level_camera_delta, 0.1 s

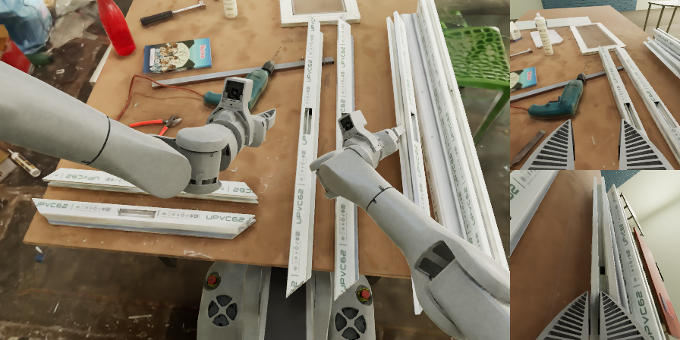R 333 775 586, 64 43 64, 61 -78 -8, 11. L -32 625 539, 21 60 77, 96 1 -27, 63. Camera 833, -5 85 52, 100 6 0

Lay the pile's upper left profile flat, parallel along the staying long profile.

R495518494498499498513 L500500500500500500502
